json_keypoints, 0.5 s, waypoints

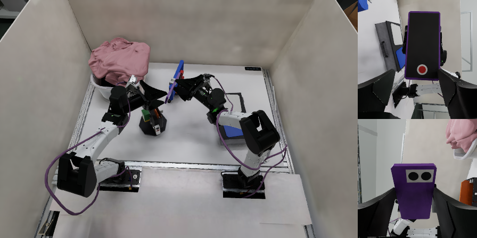R 365 38 296, 55 80 24, 15 19 -97, 68. L 296 104 286, 62 -77 -11, -10 -21 97, 82. Camera -200 26 988, 49 0 -87, 4 -100 2
{"right": {"points": [298.9, -57.8, 267.4, 358.7, 29.8, 338.5, 371.9, 46.1, 253.4]}, "left": {"points": [221.3, 197.2, 298.4, 291.1, 93.5, 334.9, 301.3, 115.3, 236.2]}}

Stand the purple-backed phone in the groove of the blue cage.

{"right": {"points": [298.9, -57.8, 267.4, 359.9, 31.3, 330.7, 370.7, 44.6, 261.4]}, "left": {"points": [223.5, 194.6, 308.7, 290.8, 90.6, 349.8, 305.5, 111.4, 250.6]}}
